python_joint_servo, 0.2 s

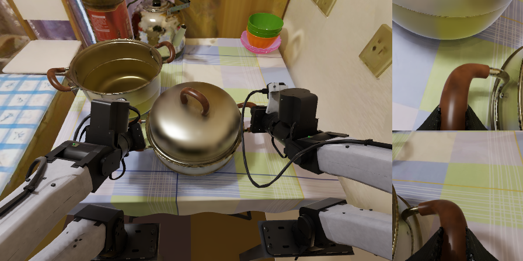R joints 15 66 19 17 3 11, 326 -152 105, 85 18 -49, 13 -98 -13, 18. L joints -12 47 22 -19 -14 -20, 260 215 95, 72 9 -68, 19 -98 8, 17. Camera -71 39 558, 59 -2 -81, -2 -100 1
right.servo_j([0.268, 1.144, 0.334, 0.301, 0.047, 0.187])
right.gripper.move(0.018)
left.servo_j([-0.211, 0.820, 0.378, -0.335, -0.243, -0.347])
left.gripper.move(0.017)

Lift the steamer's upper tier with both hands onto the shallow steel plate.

right.servo_j([0.268, 1.163, 0.304, 0.399, 0.035, 0.149])
right.gripper.move(0.000)
left.servo_j([-0.209, 0.861, 0.389, -0.276, -0.252, -0.333])
left.gripper.move(0.000)
